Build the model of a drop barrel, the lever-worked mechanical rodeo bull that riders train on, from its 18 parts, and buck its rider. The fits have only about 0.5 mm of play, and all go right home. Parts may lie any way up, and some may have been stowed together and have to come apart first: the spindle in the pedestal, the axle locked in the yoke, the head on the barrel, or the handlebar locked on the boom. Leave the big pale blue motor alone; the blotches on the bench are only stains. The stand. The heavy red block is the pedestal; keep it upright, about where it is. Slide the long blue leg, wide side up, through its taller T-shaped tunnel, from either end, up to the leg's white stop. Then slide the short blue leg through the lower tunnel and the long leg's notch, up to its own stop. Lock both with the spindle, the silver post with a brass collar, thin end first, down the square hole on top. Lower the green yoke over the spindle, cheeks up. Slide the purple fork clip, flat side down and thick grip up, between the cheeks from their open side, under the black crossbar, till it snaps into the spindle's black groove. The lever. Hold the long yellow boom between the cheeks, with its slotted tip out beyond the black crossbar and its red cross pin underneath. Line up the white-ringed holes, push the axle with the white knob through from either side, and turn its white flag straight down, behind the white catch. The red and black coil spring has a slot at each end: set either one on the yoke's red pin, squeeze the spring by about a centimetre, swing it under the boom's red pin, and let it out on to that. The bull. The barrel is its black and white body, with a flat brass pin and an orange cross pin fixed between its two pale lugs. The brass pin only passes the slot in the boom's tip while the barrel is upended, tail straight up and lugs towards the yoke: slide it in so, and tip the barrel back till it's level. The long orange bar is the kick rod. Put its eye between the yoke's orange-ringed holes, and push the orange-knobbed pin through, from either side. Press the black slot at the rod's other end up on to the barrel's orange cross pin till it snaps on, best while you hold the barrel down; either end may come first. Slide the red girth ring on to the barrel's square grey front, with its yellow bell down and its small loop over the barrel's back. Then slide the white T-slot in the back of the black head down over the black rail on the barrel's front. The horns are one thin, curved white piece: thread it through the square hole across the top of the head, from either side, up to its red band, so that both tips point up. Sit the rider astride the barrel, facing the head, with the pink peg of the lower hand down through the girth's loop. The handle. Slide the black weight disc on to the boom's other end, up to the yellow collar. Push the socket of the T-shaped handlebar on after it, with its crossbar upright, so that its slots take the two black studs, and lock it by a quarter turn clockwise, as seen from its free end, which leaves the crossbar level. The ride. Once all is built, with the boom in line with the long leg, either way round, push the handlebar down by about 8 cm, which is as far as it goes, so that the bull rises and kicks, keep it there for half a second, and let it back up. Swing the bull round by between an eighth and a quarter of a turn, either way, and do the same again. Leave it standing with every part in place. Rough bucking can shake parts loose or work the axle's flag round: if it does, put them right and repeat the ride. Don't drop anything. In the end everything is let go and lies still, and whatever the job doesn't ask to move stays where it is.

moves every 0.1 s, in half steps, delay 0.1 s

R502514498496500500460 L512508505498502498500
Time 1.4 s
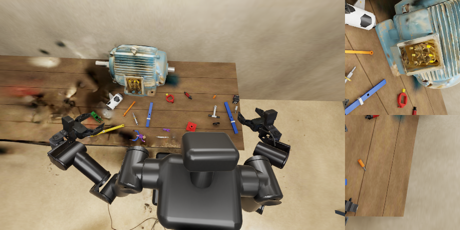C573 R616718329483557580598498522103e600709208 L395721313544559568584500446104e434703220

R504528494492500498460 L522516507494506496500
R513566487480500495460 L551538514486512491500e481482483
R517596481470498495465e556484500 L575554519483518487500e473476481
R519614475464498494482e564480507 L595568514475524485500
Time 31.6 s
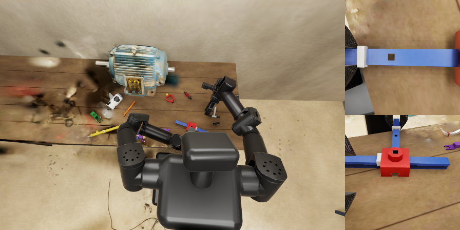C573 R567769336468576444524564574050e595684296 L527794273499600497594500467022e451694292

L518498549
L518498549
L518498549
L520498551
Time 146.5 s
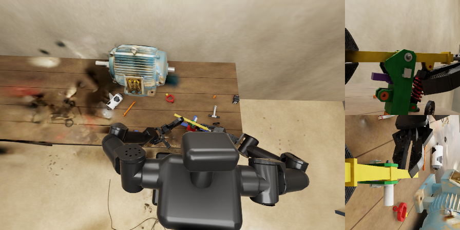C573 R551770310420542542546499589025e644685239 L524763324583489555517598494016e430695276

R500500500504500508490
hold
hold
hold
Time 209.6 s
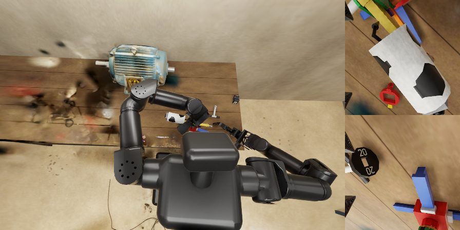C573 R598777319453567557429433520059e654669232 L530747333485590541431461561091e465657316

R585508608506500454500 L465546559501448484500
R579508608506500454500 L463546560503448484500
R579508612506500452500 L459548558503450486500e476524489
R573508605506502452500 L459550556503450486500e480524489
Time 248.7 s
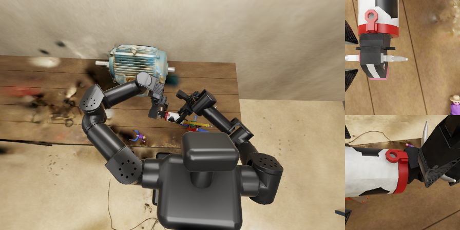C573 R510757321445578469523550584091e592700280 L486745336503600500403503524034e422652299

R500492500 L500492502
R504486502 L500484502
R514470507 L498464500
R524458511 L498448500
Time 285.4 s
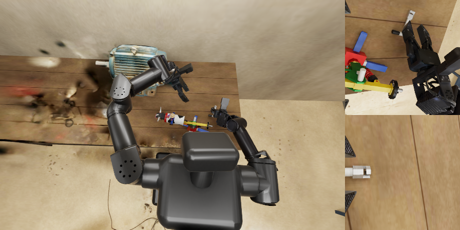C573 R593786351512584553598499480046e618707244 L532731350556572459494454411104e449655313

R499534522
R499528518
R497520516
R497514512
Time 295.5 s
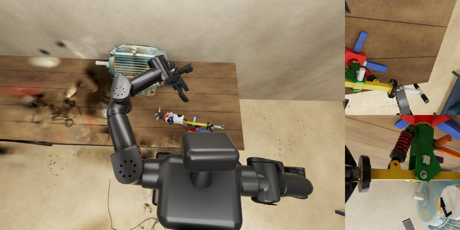C573 R571753310471522593481403517021e645683228 L532731350556572459494454411104e449655313

R500492502466508507490
R500492504468508507490
R500492504468508509490
R502492504466508509490
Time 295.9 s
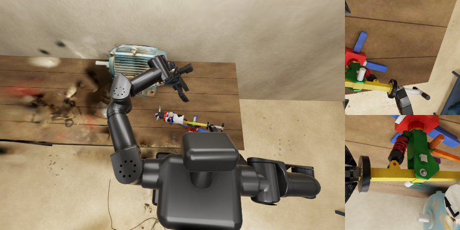C573 R571753309474544586487410542021e649678230 L532731350556572459494454411104e449655313

R502492504468508507490
R502492506468508507490
R502492506468508507490
R502490506468508507490
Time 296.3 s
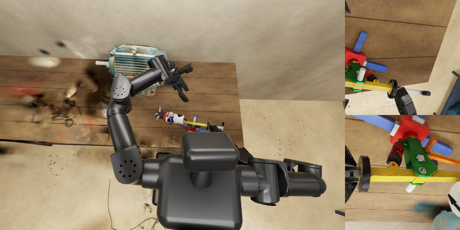C573 R571754309476564573495424564021e652673233 L532731350556572459494454411104e449655313

R502492506468508507490
R500492508468508507490
R500490508468508507490
R500490510470508507490
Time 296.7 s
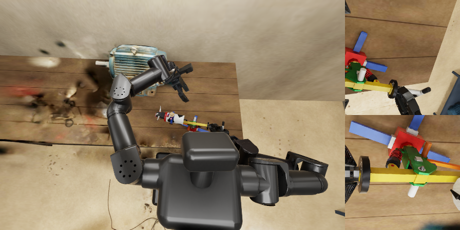C573 R572754309477580556502443582021e653671237 L532731350556572459494454411104e449655313

R500490510470508507490e493514516
R500492510468508507490e489518518
R502494508468510507490
R502494510470510507490
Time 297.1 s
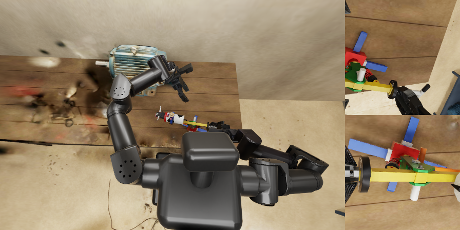C573 R571753308475590535509466594021e651674242 L532731350556572459494454411104e449655313

R501494512470510507490
R501494512468508507490
R501494512468508507490
R501494512468510507490
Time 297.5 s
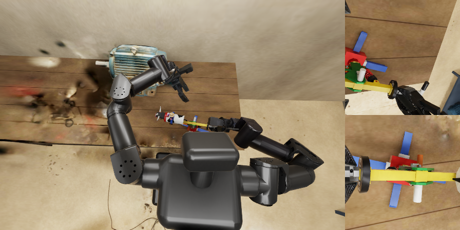C573 R571753308472595513515491598021e648677248 L532731350556572459494454411104e449655313

R502494510484506503490
R501494512
R502498506
R502498504
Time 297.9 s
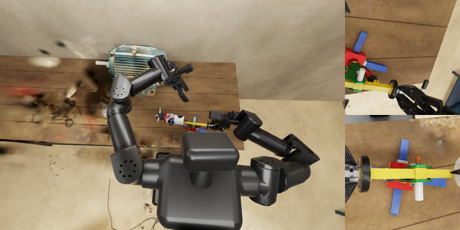C573 R571753309470595503518503598021e647678253 L532731350556572459494454411104e449655313

R502498504
R502498504
R502498504
hold
hold
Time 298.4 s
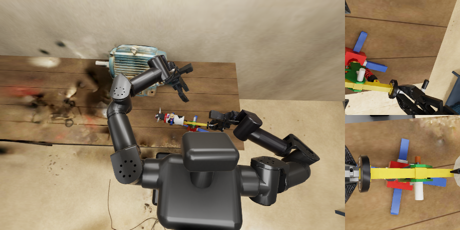C573 R571753309470595503518502598021e647678253 L532731350556572459494454411104e449655313

hold
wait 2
R500500500500502500514
R500500500500502500506
hold
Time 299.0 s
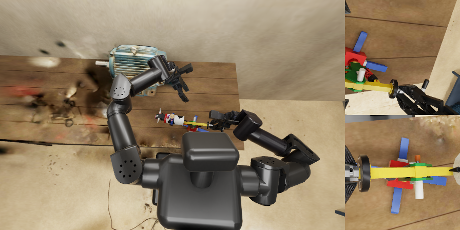C573 R571752310470595504519502598024e647678253 L532731350556572459494454411104e449655313

hold
hold
hold
R500502496
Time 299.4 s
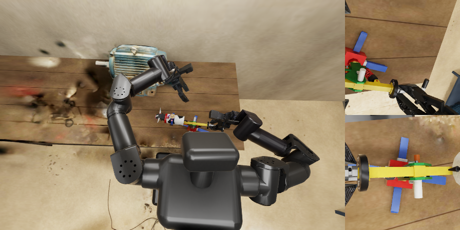C573 R571753310470595504519502598027e646679253 L532731350556572459494454411104e449655313

R500502492500504500500
R499500486500514500500
R495500480500520500500
R491500478498518502500
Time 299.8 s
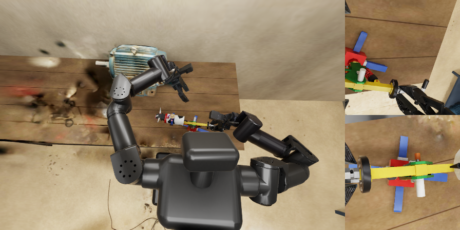C573 R572753308471596507526501596027e646680251 L532731350556572459494454411104e449655313

R489500477498514502500
R493500486500510502500
R494500492
R498502496498502500473
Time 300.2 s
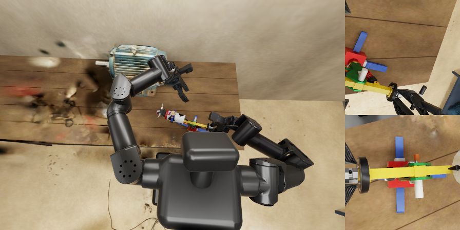C573 R570753305471595509535502594027e644684248 L532731350556572459494454411104e449655313

R498502498498502500473
R498500498500500500479
R498500498500500500479
R498500498500500500479
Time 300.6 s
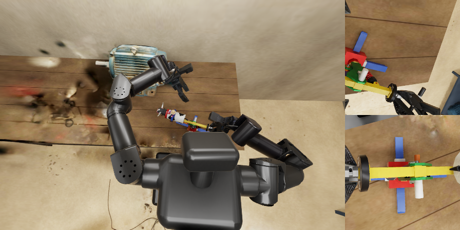C573 R570753305471595509536502593021e644685247 L532731350556572459494454411104e449655313

R500504498502500504490
R500508498502498506490
R504518496503500512490
R504524496507500520490
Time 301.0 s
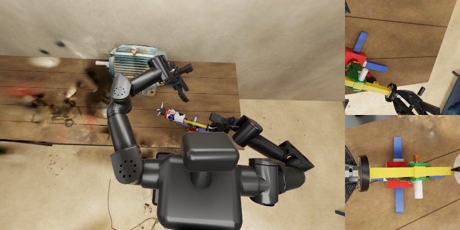C573 R570753305468594510536502593021e644684244 L532731350556572459494454411104e449655313

R506528494507500522490
R506528494505500522490
R504528494505500522490
R504528494507500522490
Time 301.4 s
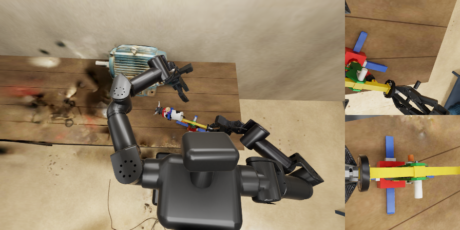C573 R571758305453587515535502594021e647681231 L532731350556572459494454411104e449655313

R502528494507502522490
R500528494507502522490
R500526496505500520490
R498524496505500518490
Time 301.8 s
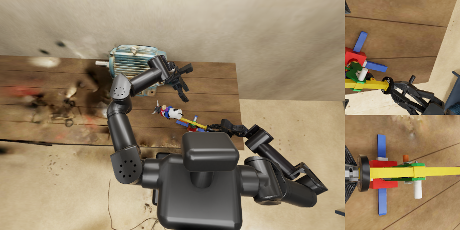C573 R571763305440577520534502594021e647679223 L532731350556572459494454411104e449655313

R498518498503500512490
R496514494502500508490
R494506496
R494506494
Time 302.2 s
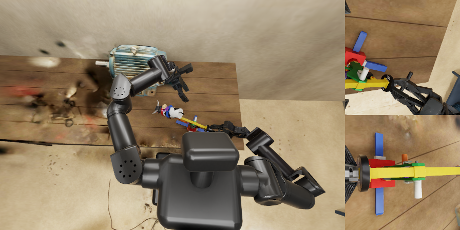C573 R571766306434572523534501594021e646681221 L532731350556572459494454411104e449655313

R494504494
R494504494
R494504494
R494504494
R494504494
R494504494
R494504494
R494504494
R494504494
R494504494
R494504494
R494504494
R494498494496500498490
R496494492494500494490
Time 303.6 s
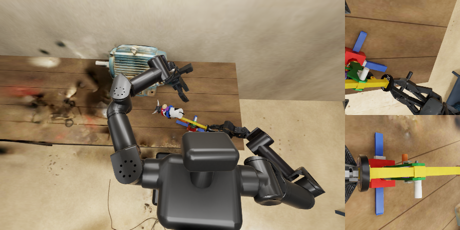C573 R571766306434572523534502594021e646681221 L532731350556572459494454411104e449655313

R498482494493500484490
R502474496491500474490
R500468500491498472490
R498468502493498474490
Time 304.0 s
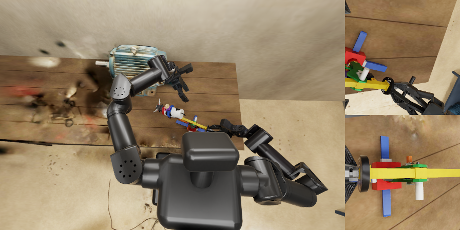C573 R571762304445582518536503593021e648680225 L532731350556572459494454411104e449655313

R498468504493498474490
R496468504491498476490
R494470506493498478490
R494474508495498480490
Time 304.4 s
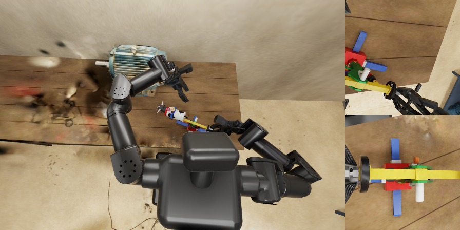C573 R571757304461591512536503593021e646682236 L532731350556572459494454411104e449655313

R494482506499498488490
R494488506500498494490
R498496502498500496514
R500498502498500498506
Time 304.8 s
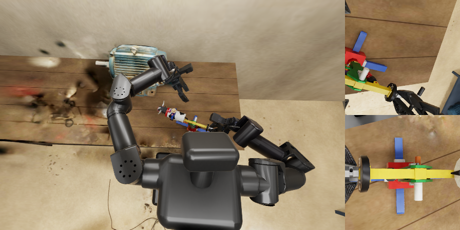C573 R570753305469595510536502593022e644685245 L532731350556572459494454411104e449655313

hold
hold
hold
hold
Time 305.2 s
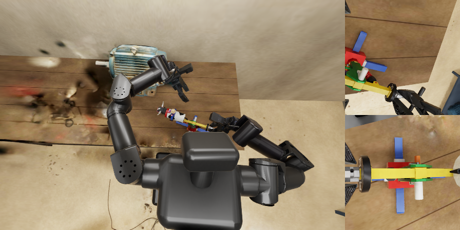C573 R570753305469595509536502593027e644684246 L532731350556572459494454411104e449655313

R504502502500496500500
R504502506500492500500
R509500518500482498500
R511500527500474498500
R516500539502468498500
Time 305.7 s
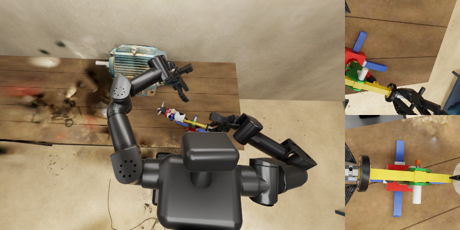C573 R570753306468595505526504596027e646681249 L532731350556572459494454411104e449655313

R514500545502464498500
R512500547502462498500
R508498546502462498500
R504498546502462498500
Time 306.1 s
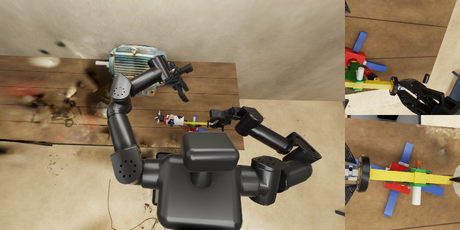C573 R572753314468595496499503600027e647676256 L532731350556572459494454411104e449655313

R498498548502462500500
R494500546502464500500
R492500546502464498500
R486498543500462498500
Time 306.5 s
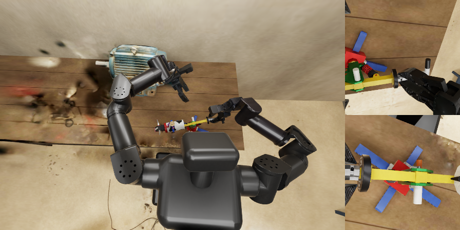C573 R571753322471595488471503596027e643676264 L532731350556572459494454411104e449655313

R484498543500462500500
R482498539502464500500
R482498535502468500500
R485498527500474500500
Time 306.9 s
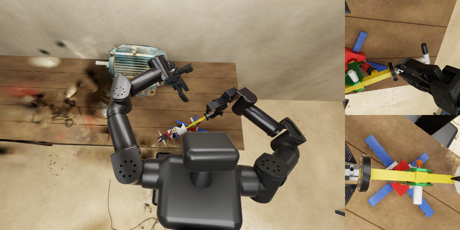C573 R568753329475595480446503584027e636678274 L532731350556572459494454411104e449655313

R487498523500480500500
R491500516500486500500
R494500510502492500500
R498500504502496500473
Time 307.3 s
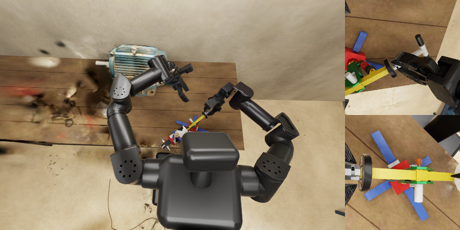C573 R566753332478595477435503576027e631678280 L532731350556572459494454411104e449655313

R498500502500498500473
R498500502500500500479
R500500500500500500479
R500500500500500500479
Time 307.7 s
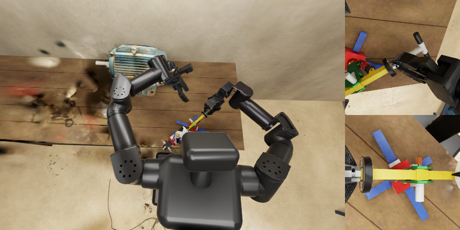C573 R565753333478595477434503575021e631678281 L532731350556572459494454411104e449655313

R500506500496500506490
R500514498492500510490
R500526500483500519490
R500536500477500527490
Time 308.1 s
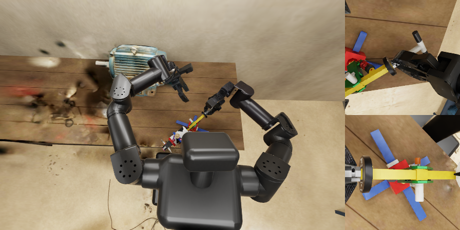C573 R566755333473593473434503575021e629679282 L532731350556572459494454411104e449655313

R500540500475502525490
R500536498477502521490
R498530498481500519490e432510537
R496526498485500517490e418506542
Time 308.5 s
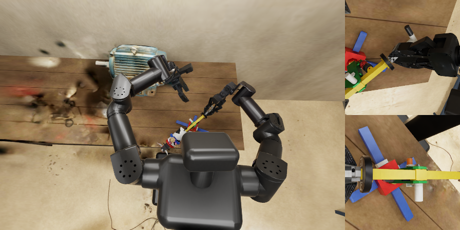C573 R566762333456579458434503575021e616683288 L532731350556572459494454411104e449655313

R498520498490500510490
R496516498490500508490
R496510496496502504490e427498525
R496504498
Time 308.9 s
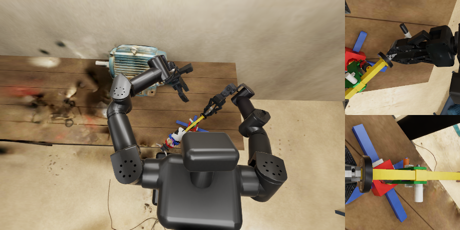C573 R565765333451574454434503575021e602683295 L532731350556572459494454411104e449655313

R498504496
R496502496
R496502496
R498502496
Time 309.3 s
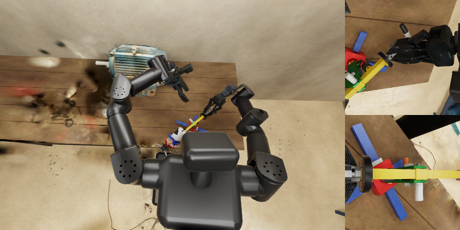C573 R565765333451574454434503575021e600683295 L532731350556572459494454411104e449655313

R498502496
R496502496
R496502496
R498502496
R498502496
R498502496
R498502496
R498502496
R498502496
R496502496
R496500496
R496498496502498496490
R496496496504496494490
R500494492506496494490e565492479
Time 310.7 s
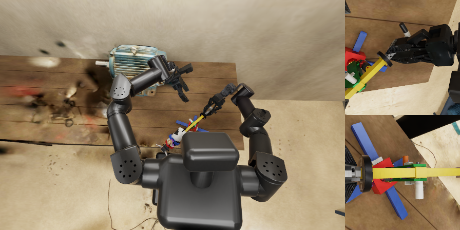C573 R565764333452575454434504575021e604683294 L532731350556572459494454411104e449655313

R500496492504496496490
R498496494
R498496496502498498490
R498496498504500496490e528486495
